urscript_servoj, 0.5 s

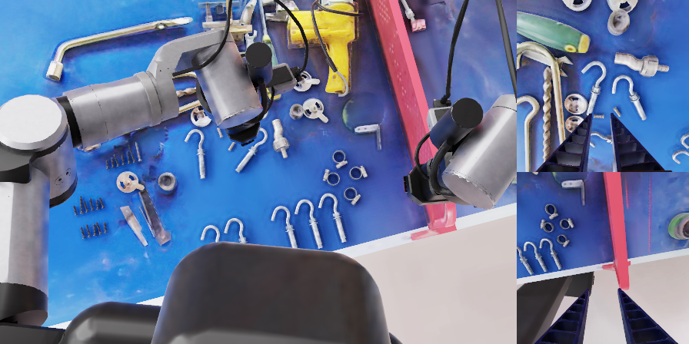R joints -49 -78 52 -123 -78 82 -43, 270 -276 174, 0 0 -100, 17 -98 0, 39. L joints -71 28 -76 -72 68 70 87, 390 47 55, 4 -7 -100, -86 -51 0, 26. Camera 134 -13 1162, 15 1 -99, 8 -100 0
servoj([-0.8555, -1.3601, 0.9045, -2.1516, -1.3611, 1.4388, -0.7476]) # right
rq_move(159) # right
servoj([-1.2312, 0.4889, -1.3200, -1.2513, 1.1926, 1.2162, 1.5119]) # left
rq_move(192) # left

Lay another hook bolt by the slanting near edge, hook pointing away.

rq_move(157) # right
servoj([-1.2445, 0.4886, -1.3228, -1.1847, 1.2428, 1.1746, 1.8251]) # left
rq_move(190) # left
